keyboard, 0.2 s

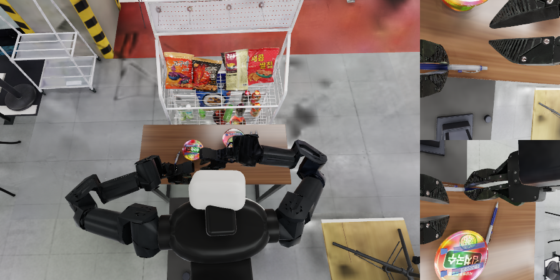R -48 1231 318, -57 82 -1, -2 0 100, 18. L -114 1296 267, 43 90 2, 9 -2 -100, 8. Camera 1354, -1 94 35, 100 1 0

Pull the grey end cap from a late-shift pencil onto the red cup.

R> a1 x1 L> a19 r31 w24 e3 x8
